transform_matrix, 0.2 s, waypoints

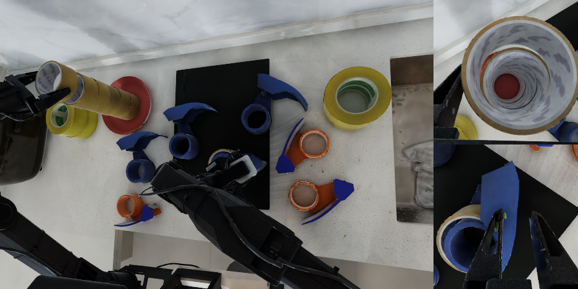R 274 -52 99, 21 -37 -91, -89 -46 -2, 25. L 517 372 277, 58 -48 -66, -60 -80 5, 93. Camera 277 -211 719, 12 34 -93, -3 -94 -34
right matrix: 0.412 -0.887 0.210 0.274 -0.807 -0.462 -0.368 -0.052 0.424 -0.017 -0.906 0.099; gripper: 0.025
left matrix: 0.556 -0.597 0.578 0.517 -0.365 -0.800 -0.476 0.372 0.747 0.054 -0.663 0.277; gripper: 0.093

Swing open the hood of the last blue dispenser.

right matrix: 0.409 -0.890 0.203 0.278 -0.806 -0.457 -0.376 -0.061 0.427 -0.010 -0.904 0.082; gripper: 0.026
left matrix: 0.558 -0.601 0.573 0.513 -0.364 -0.797 -0.482 0.372 0.746 0.060 -0.663 0.266; gripper: 0.052
